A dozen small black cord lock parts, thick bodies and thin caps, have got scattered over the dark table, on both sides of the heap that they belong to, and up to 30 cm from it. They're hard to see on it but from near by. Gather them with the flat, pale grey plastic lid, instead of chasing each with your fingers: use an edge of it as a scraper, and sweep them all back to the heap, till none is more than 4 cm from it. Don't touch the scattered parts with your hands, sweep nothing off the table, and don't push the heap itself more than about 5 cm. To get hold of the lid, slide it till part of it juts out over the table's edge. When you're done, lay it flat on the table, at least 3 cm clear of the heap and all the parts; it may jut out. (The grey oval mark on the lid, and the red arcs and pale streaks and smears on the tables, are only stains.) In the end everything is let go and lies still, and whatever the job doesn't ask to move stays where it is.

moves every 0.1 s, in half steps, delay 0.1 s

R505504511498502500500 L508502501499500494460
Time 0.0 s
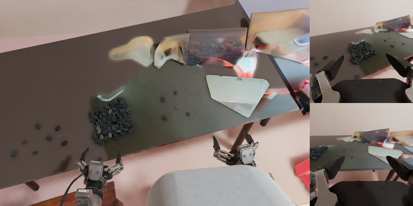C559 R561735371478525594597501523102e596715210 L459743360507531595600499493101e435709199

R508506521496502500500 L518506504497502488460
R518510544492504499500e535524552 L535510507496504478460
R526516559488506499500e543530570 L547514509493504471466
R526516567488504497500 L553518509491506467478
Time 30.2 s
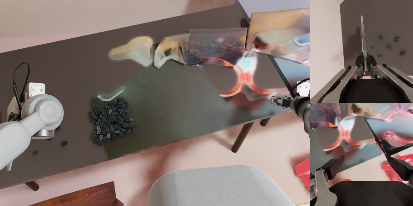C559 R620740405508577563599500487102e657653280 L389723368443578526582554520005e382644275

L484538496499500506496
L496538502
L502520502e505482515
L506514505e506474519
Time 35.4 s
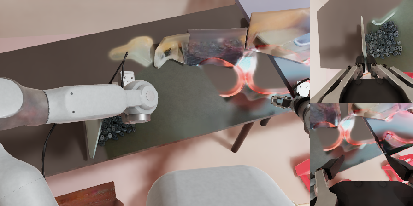C559 R620740405508577563599500487102e657653280 L454727382452584527588543521005e422619323

L493448507
L491476507
L492494501
L492494501
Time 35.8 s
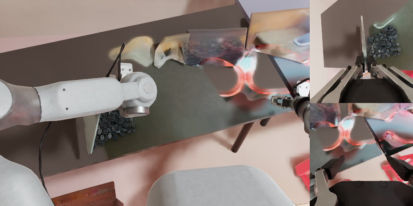C559 R620740405508577563599500487102e657653280 L454721383453584528588543521005e421616320

L492494501
L490494503
L494496503
L496496502
L498498502
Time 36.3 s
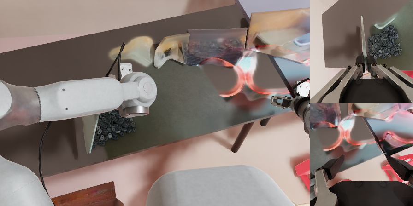C559 R620740405508577563599500487102e657653280 L453721383452583528587544521005e420616320

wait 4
L508496501501500492496
L518492502503500486496
L538486502506500475496
L554484501509500465496
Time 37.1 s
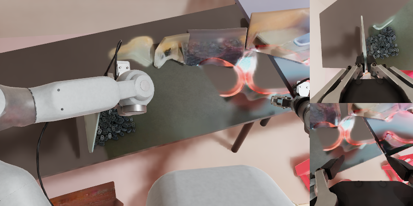C559 R620740405508577563599500487102e657653280 L457719383459586530591535522005e416616317

L558482504510500461496
L558484502510500461496
L558490502510500461496
L558494500510500461496e443560466
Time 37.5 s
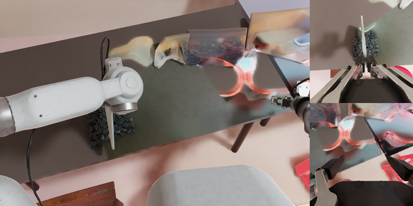C559 R620740405508577563599500487102e657653280 L468716384484592536597508524005e407620310

L556500499510500461496e441576468
L560504498508500457496
L562508498508500459496
L558510500508500461496e463568470
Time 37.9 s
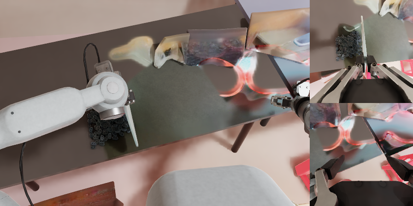C559 R620740405508577563599500487102e657653280 L479717385510590543595479524005e398632303

L559516498508500461496e467576471
L560520500508500459496
L560524498510500461496
L557528495510498461496
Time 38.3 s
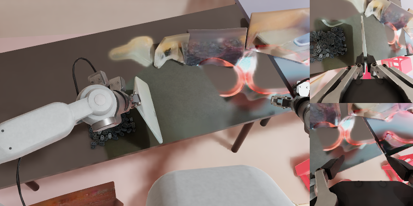C559 R620740405508577563599500487102e657653280 L491720386534580549585452521005e392644298

L557534491508496461496e484572474
L555540491508496463496e490576477
L557542489510494461496
L555544489512494461496
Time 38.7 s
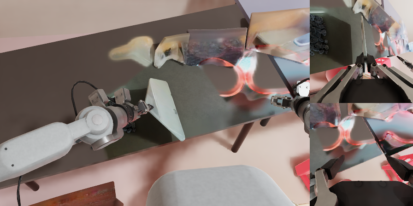C559 R620740405508577563599500487102e657653280 L501725386550567555571432518005e390655294

L552552483512492463496
L548556483509488465496
L546558476509488467496
L543558476511486467496e523594492
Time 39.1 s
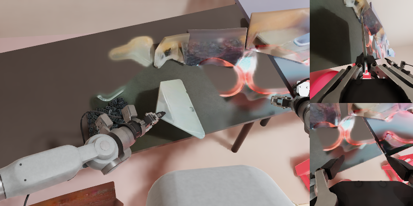C559 R620740405508577563599500487102e657653280 L512734384562543566546412514005e392670293

L535562473511482469496e530604485
L531562471511478469496
L525560468513476471496
L521562466513474473496
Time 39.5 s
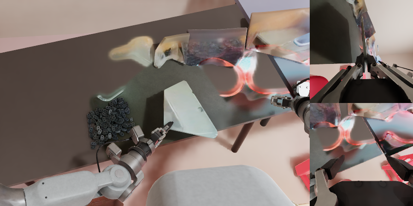C559 R620740405508577563599500487102e657653280 L518744380558522578524403509005e400690289

L521566470510472475496e564626442
L523568472510474475496e578630425
L516564477508476477496
L510560485506480484496
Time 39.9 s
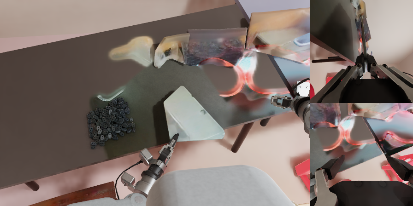C559 R620740405508577563599500487102e657653280 L523754375548507587508400504005e411709281

L507546493505484488496
L502526498505490494496e541544450
L500522500502494498496e527532452
L494522501
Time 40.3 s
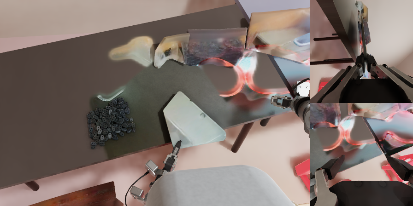C559 R620740405508577563599500487102e657653280 L525762373540501591501400501005e421721272

L498520500
L500514502
L500512502502498498496e519516470
L500512500e522518462
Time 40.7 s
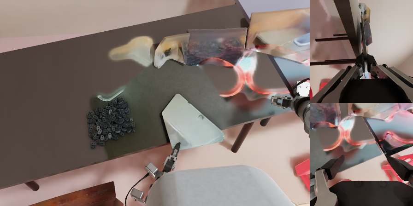C559 R620740405508577563599500487102e657653280 L525765373540500592501400500005e424723269

L496518500
L496514502
L498504502
Le507506487
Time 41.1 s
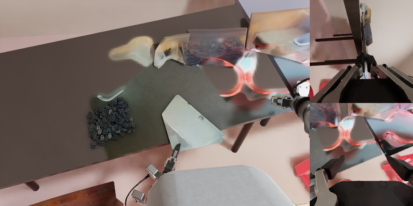C559 R620740405508577563599500487102e657653280 L525768373539500592500400500005e427726265

Le505504486
hold
hold
hold
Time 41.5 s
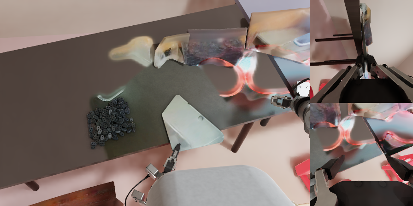C559 R620740405508577563599500487102e657653280 L525768373539500592500400500005e427726263

L498502500500500498532
L498502500500500498532
L497500494500500500527
L497496490500500500509e503504472
L486498477e496502455
